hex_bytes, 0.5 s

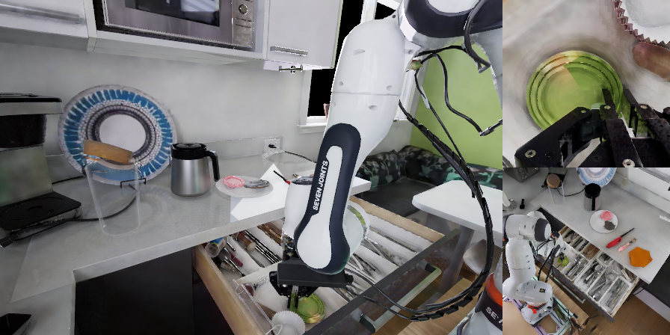R 128 525 501, -1 100 0, -100 -1 3, 15. Camera 378, 1 30 95, 100 -4 0

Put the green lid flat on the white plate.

7FF8068028088087FFFEB
